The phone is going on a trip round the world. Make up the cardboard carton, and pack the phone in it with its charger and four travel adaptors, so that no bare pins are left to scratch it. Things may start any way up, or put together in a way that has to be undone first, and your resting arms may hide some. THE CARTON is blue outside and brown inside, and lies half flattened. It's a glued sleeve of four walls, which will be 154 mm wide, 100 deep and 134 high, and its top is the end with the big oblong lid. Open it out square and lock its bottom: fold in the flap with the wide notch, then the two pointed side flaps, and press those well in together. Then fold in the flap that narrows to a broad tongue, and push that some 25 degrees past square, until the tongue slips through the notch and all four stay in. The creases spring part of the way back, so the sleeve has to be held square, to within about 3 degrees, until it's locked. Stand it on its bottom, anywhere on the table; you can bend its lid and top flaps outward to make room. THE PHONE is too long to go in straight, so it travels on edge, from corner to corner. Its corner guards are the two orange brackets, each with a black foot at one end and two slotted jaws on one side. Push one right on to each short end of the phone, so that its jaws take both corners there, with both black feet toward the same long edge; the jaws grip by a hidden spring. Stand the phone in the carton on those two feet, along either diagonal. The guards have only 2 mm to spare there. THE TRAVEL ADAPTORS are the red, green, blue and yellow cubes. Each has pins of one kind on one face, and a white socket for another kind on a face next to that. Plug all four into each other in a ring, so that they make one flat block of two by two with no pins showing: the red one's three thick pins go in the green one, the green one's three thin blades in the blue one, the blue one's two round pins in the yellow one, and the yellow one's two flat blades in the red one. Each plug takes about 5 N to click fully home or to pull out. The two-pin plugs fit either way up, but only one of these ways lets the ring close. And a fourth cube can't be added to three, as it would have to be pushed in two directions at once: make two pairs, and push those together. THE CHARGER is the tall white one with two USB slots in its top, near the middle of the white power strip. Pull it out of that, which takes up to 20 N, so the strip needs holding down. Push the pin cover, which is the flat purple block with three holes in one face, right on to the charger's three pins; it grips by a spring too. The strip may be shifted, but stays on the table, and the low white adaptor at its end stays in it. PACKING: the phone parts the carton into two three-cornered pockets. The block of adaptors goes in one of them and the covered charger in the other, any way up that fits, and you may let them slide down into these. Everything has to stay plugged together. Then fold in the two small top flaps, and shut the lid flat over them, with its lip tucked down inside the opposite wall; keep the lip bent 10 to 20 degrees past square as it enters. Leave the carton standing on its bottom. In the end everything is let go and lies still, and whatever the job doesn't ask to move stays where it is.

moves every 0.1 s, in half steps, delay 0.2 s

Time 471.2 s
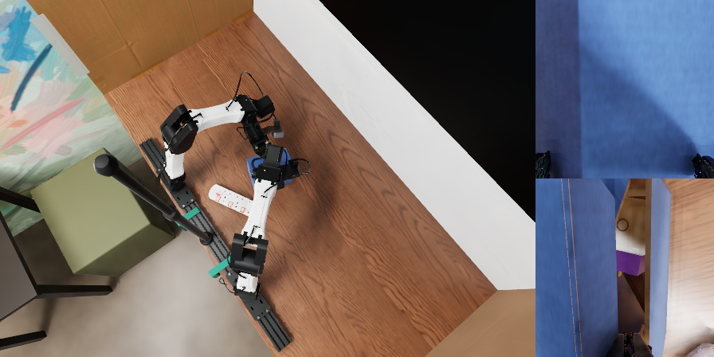C572 R512800351512595530529526408000 L507801369542570442519430431063

R502494494 L492536501503500510500
R502494494 L492538501503500510500
R501492496 L490538503502500511500
R501492498 L490538503503500512500
R501494498 L490538503503500512500
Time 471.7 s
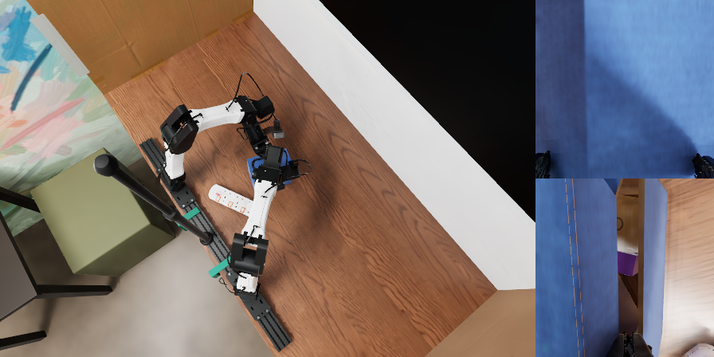C572 R512800350511595529529525408000 L507801369542569442518430431063

R501496498 L490538503503500512500
L490538503503500512500
L490538503503500512500
R502502497 L490538503503500512500
R504502495 L490538503503500512500
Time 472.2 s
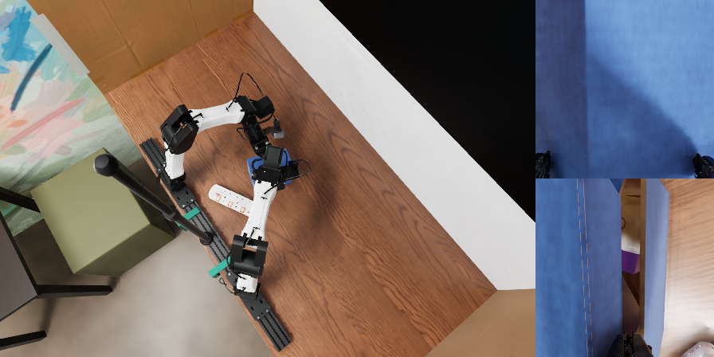C572 R512799350512595530529526408000 L507801369543569442518430431063

R503502492 L490538503503500512500
R503502492 L490538503503500512500
R504504491 L490536503502500511500
R507504490 L490530503502500511500
R507502490 L492522504501500508500
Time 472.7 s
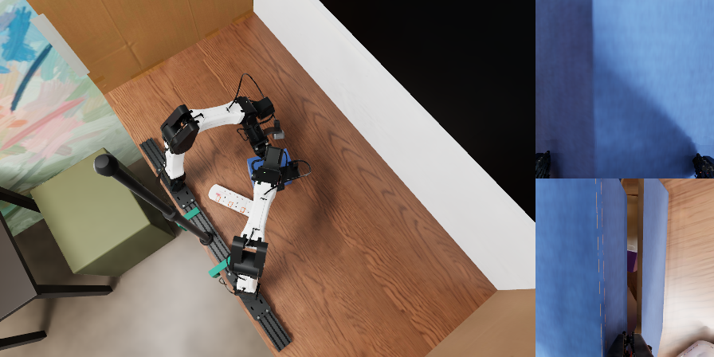C572 R512799349512595530529526408000 L507803369542569442519430431064

R506498492 L494516505503500507500
R507500483 L493514510
R510502475 L493512513
R513484465494504498500 L494506515
R516462465494504498500 L494504515
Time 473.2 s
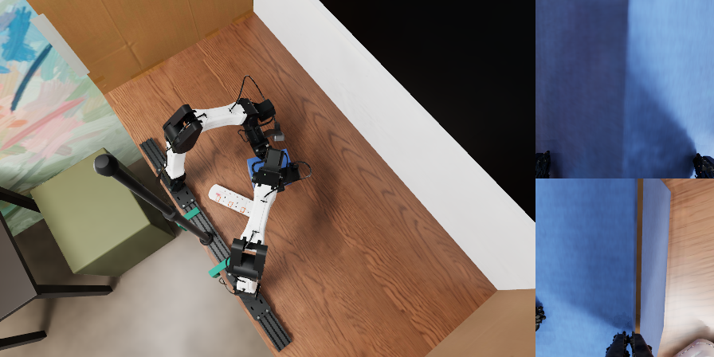C572 R512798348511594533530528409000 L507806368539570441520431431064

R505468496494502498500 L490488527
R499474539 L486474539
R494498553 L488460551507498497500
R489532546490502500500 L497444565510498490500
R491558526486504499500 L488438581512496484513
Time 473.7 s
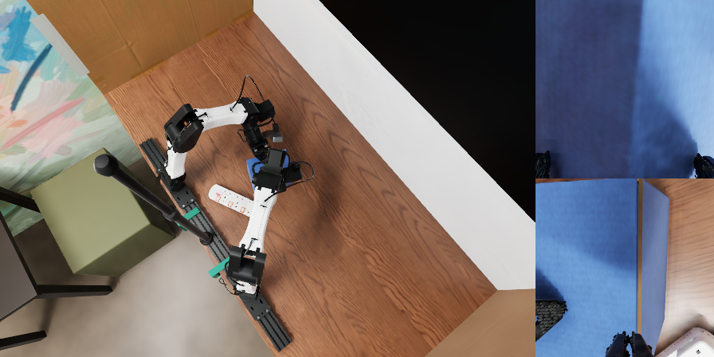C572 R513790348511593536530531410000 L504806368534571438524430433064

R499560514488506499500 L478438588511496481513
R503556507490506497500 L467442590511498481519
R502568494484504498500 L465444589511500481513
R501572488481504499500 L475450576512502479512
R502572487481504499500 L482456566512502479506
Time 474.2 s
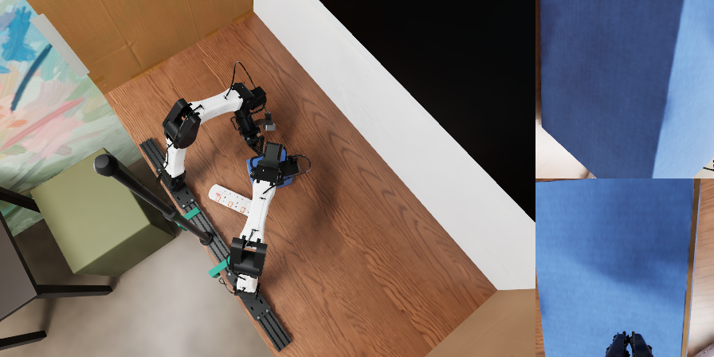C572 R511793354510592537530533410000 L496800378532572439528431433086

R501562488481504499500 L496462549511500481500
R503552490484504498500 L505466538511498481500
R501546491484504498500 L509466531509498484500
R503544490484504498500 L508466530509496484500
R503542490484504498500 L508468530508496486500
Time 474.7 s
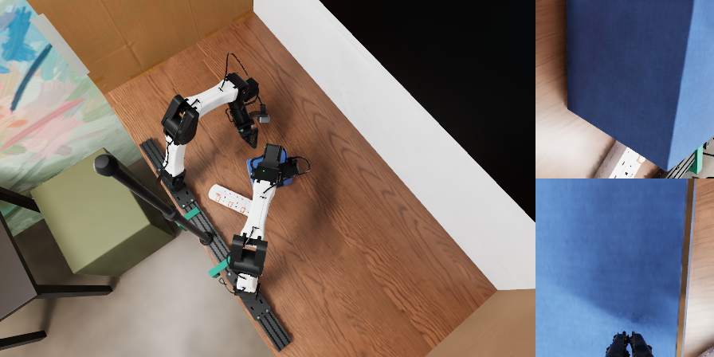C572 R511797354510593535530531410000 L491798384533572439525431431094

R503542490484504498500 L509468529508494486500
R504516488487504498500 L508472523505496486500
R507480487494504498500 L506478512501498491500
R509460487 L505482504500498493500
R513444492 L504488501
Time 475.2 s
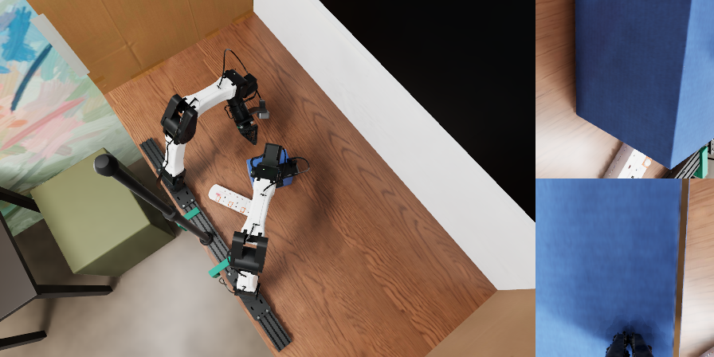C572 R511800353510595531529527408000 L492796387536573442523433430094

R522444476508502496500 L501492498
R528452454511500495500 L500494500
R527458428508500496526 L500496500
R519462422510500497526 L500496500
R510470448508498499516 L498496499
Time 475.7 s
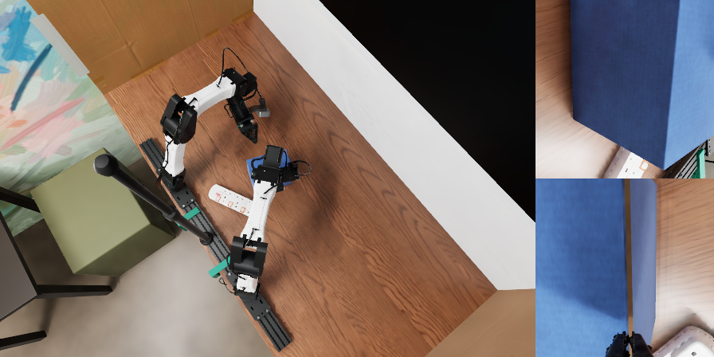C572 R511797347510596526528523407000 L493795388538572442522432430094

R503478455508496499540
R501484458506496499540
R497482456506498499519
R500478466508498499500
R501480468507498500530
